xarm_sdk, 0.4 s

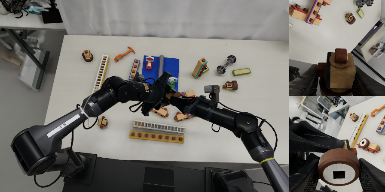R 237 -62 313, 41 85 -34, 45 -51 -73, 51. L 246 -33 308, 26 -70 -67, 67 -37 65, 42. Camera -38 35 950, 39 3 -92, 11 -99 2
right.set_servo_cartesian([236.6, -61.5, 313.2, -114.6, -36.1, -10.8])
right.set_gripper_position(435)
left.set_servo_cartesian([246.4, -33.4, 308.4, 136.0, 21.4, 41.4])
left.set_gripper_position(361)

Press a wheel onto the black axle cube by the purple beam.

right.set_servo_cartesian([236.7, -61.2, 313.1, -114.7, -36.1, -10.7])
right.set_gripper_position(610)
left.set_servo_cartesian([240.4, -37.0, 311.1, 135.5, 22.2, 40.2])
left.set_gripper_position(0)
